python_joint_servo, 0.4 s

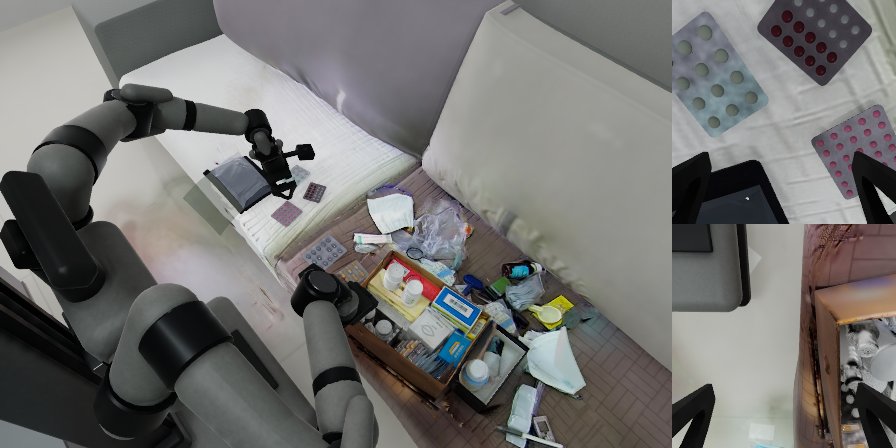R joints -54 73 -74 -142 -6 57 -58, 303 -169 144, 0 2 -100, 100 3 0, 89. L joints -57 43 -71 -71 76 50 0, 470 275 42, 17 -6 -98, -33 -94 0, 89. Camera 69 -431 1042, 36 43 -83, 77 -64 0
right.servo_j([-0.949, 1.269, -1.294, -2.484, -0.108, 1.000, -1.016])
right.gripper.move(0.089)
left.servo_j([-0.988, 0.749, -1.239, -1.232, 1.322, 0.865, -0.004])
left.gripper.move(0.089)

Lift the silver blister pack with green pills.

left.servo_j([-1.006, 0.627, -1.208, -0.981, 1.614, 0.833, 0.204])
